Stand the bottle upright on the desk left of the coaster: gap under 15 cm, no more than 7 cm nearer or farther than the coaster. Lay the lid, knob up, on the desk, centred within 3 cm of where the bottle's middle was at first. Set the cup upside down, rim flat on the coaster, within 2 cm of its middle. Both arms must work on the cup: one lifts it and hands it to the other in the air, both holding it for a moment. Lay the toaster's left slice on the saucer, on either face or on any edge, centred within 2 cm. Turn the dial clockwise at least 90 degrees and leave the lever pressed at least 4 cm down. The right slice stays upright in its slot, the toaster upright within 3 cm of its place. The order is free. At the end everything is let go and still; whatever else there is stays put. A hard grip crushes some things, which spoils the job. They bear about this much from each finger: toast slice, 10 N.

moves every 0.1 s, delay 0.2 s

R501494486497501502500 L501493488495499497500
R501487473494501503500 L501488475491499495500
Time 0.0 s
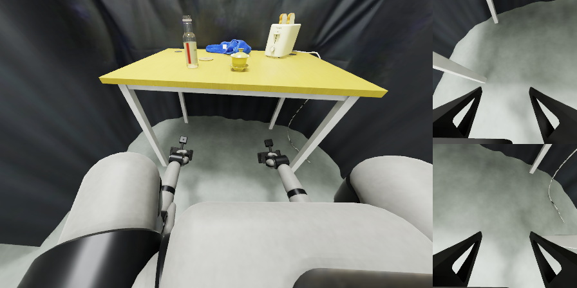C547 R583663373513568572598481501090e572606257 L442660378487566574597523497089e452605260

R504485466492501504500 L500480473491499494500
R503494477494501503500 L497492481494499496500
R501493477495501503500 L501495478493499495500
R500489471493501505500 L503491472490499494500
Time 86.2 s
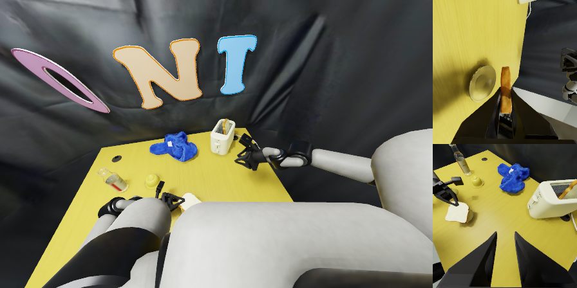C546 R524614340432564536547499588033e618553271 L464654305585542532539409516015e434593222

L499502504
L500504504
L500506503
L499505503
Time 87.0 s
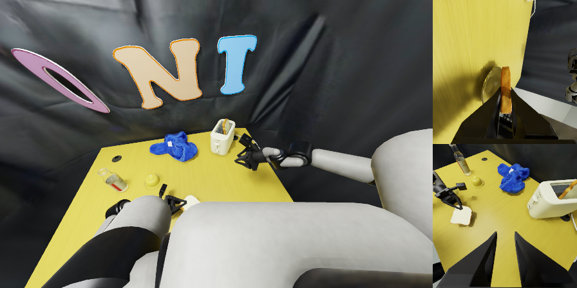C546 R524614340432564536547499588033e618553271 L465660306585542533539409516015e432593224

L498499502
L499499502
L499499502
L499499502
L499498501
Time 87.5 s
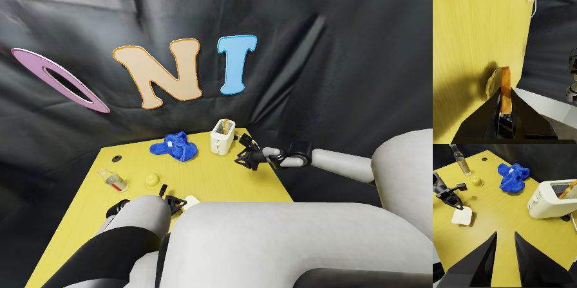C546 R524614340432564536547499588033e618553271 L464660306585542533539409516015e432593225

hold
hold
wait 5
L500499500500500499534
L500499500500500499534
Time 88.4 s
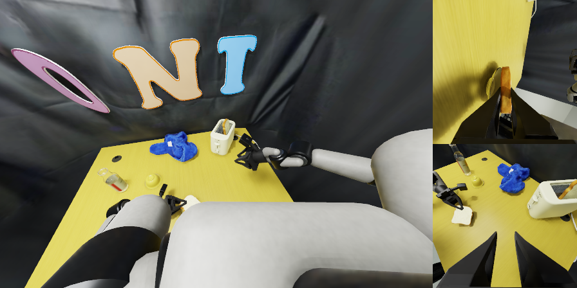C546 R524614340432564536547499588033e618553271 L464660306584543533540410515015e432594225

L499499500499500500522
hold
hold
hold
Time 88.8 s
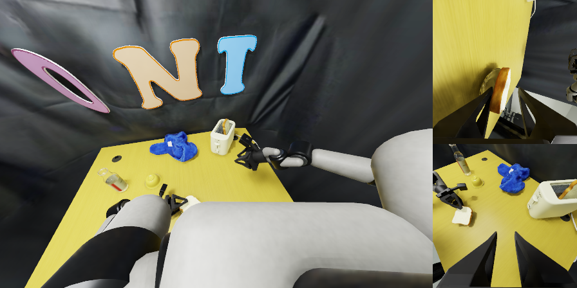C546 R524614340432564536547499588033e618553271 L464660307585542533539409515048e432593225

hold
L489499495
L477499491
L470497489
L471498486
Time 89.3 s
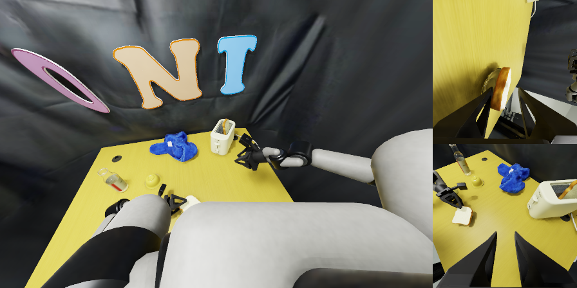C546 R524614340432564536547499588033e618553271 L461660306585542532539409515048e431592225

L484478495501499500500
L495460505502499501500e510503488
L514468518505499499500e516513497
L522488528507498499500
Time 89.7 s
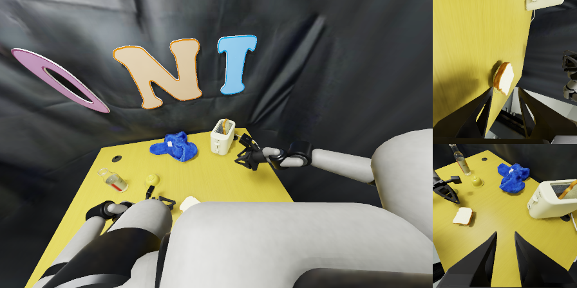C546 R524614340432564536547499588033e618553271 L450652303583544533541410516048e428589224

L523496532506497499500
L514493524505498500500
L514492526507498500500
L518497530507497500500
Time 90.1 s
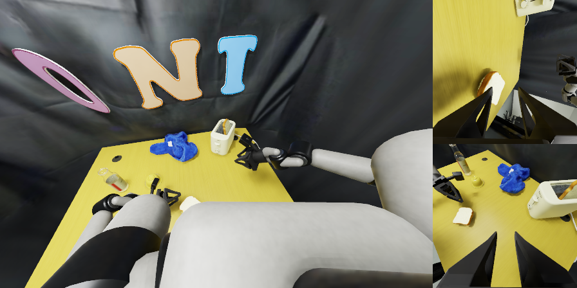C546 R524614340432564536547499588033e618553270 L458650313583541538540409511048e434595226

L523497534507497499500
L512495524505498501500
L511495524505498501500
L516498529506497501500e507506513
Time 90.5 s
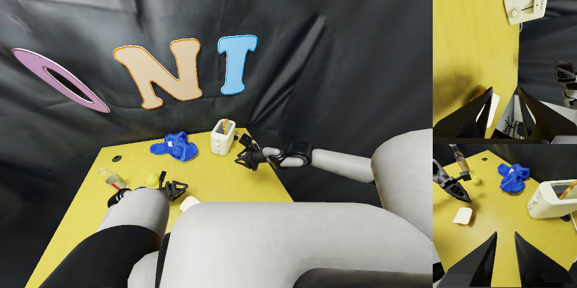C546 R524614340432564536547499588033e618553271 L465649323582538543539408506048e437599230

L522497534507497500500
L511497523505497500500
L511497524505497500500
L515499528506497501500
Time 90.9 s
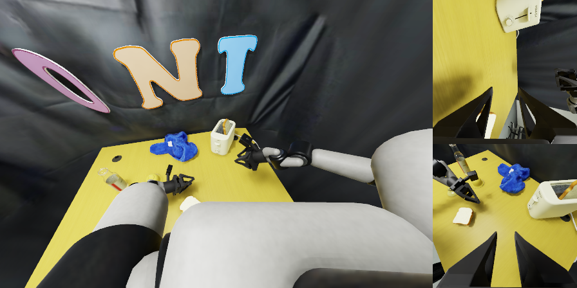C546 R524614340432564536547499588033e618553271 L471649333581535547540408501048e440602236

L521498533506497500500
L511496524505497500500
L511497524505497501500
L515498529506497501500
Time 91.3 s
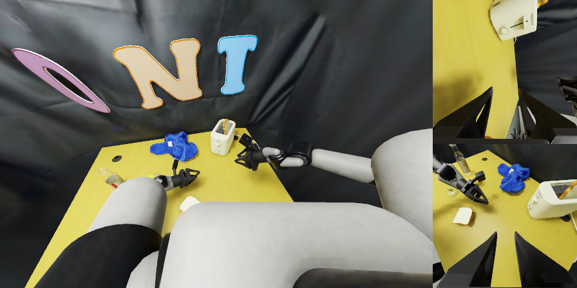C546 R524614340432564536547499588033e618553271 L478649343579532552540409496048e443604241

L523498533506497500500
L512495524505497500500
L512495524505497500500
L515498529505497501500
